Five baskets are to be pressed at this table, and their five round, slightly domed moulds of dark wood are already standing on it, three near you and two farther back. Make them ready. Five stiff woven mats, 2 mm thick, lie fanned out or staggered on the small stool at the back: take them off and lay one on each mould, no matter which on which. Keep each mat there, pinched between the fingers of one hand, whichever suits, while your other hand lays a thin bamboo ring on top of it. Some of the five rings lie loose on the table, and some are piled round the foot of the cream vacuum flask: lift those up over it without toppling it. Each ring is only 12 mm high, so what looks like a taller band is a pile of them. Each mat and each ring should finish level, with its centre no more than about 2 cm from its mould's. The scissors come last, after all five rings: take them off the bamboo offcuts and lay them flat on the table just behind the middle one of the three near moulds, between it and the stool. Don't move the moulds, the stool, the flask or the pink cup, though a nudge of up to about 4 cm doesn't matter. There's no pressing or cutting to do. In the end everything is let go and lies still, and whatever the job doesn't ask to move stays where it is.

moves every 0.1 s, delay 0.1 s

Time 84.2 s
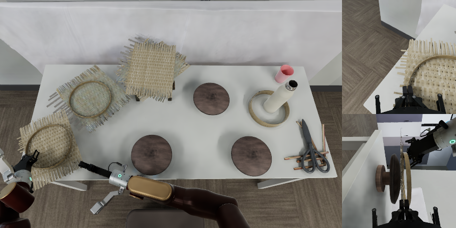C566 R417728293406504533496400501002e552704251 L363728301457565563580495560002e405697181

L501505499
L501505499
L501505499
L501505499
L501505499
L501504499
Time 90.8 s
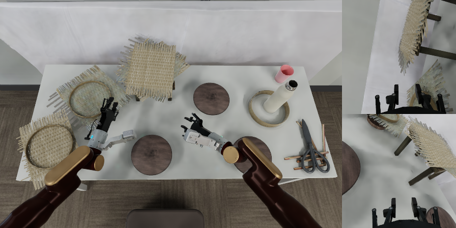C566 R525721338437545563537446576031e612686231 L450710356521507597521597489033e388688229

R534506512493508502500 L513501509504505507500
R534506512494508502500 L512501508504504506500
R534506511494508503500 L510500507504503505500
R535506511493508503500 L508500506504503505500
R535506510493508502500 L507498506504503504500
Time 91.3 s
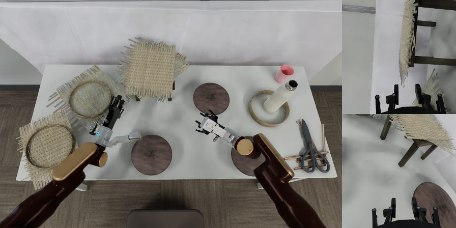C566 R541724344444551566550458575031e614684230 L456713359529503596508600494033e391689234

R535504510494509502500 L506498506503502503500
R535503509494509503500 L507498506503502503500
R535504508493509503500 L507498506503502504500
R536505508493510503500e499502498 L503498504502501502500
R535504509494510503500e499502499 L501497502
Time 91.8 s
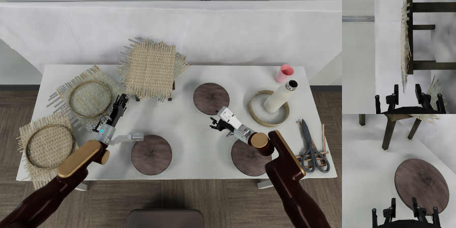C566 R559727349452557567564469571031e615682229 L460713362533501595501600498033e393690237

R533505508494509504500 L500497501
R534505508494509504500 L500496501
R536503509495510503500 L499496501
R535503509494510503500 L499496501
R534503509494510504500 L499497501
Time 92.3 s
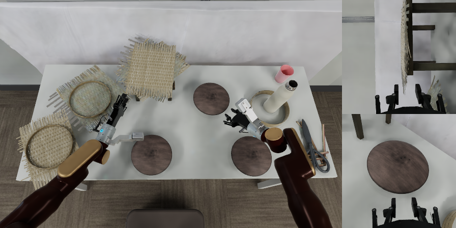C566 R577730353461562568577481561031e615682230 L460713362533501594501600499033e393690237

R534502510495510504500 L499497501
R533503509495509504500
R532503509495509504500
R519501506497506502500
R514500505498505502500
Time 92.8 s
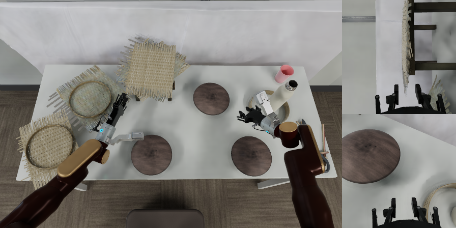C566 R594733357468567567587491549031e614681234 L460713362533501594501600499033e393690237

R516501506498505503500
R514500505498504502500
R511500504498504501500
R510501504498503502500
R508501503499503502500
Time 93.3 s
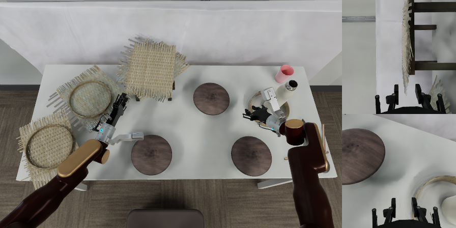C566 R601733359472569567591496542031e613681236 L460712362533501594501600499033e393690237

R507501502499502501500
R506501502499502501500
R506501502
R505501502499502501500
R505501503
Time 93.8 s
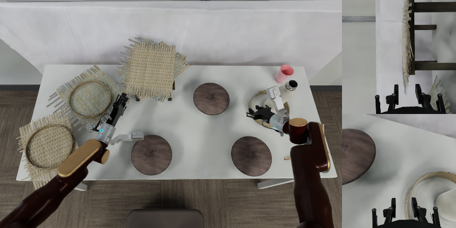C566 R605734360474569567592498538031e613681238 L460712362533501594501600499033e393690237

R505500503499502501500
R503500502
hold
hold
R498500501
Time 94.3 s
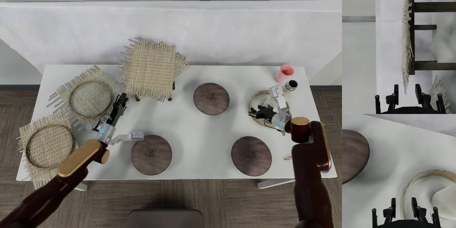C566 R608734361475570567593499536031e612680239 L460712362533501594501600499033e393690237

R498500501
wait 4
R500503500 L501501502
R500505500 L501501505
R500511499 L503501510501500501500
R500517499500501501500 L505501514
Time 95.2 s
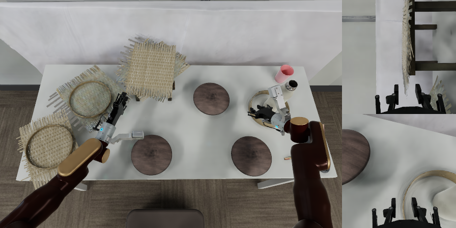C566 R607735361474570567593499536031e612681239 L460712364533500595501600499033e394690238

R500521498 L506502515
R500521499 L504502514
R501513499 L502502508
R501505499499500501469 L501502502500500501467
R501501500500500500469 L502502499500500501467
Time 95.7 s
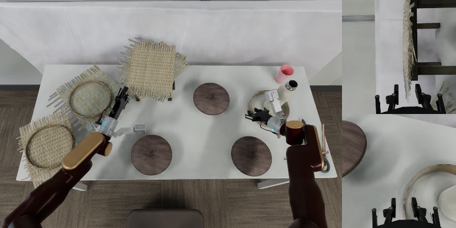C566 R607743361474570567593501536025e610683240 L461712369532500595500600500027e397691242

R501500500500500500482 L502502499500500500479
L502501499
hold
hold
R500498500 L500499500
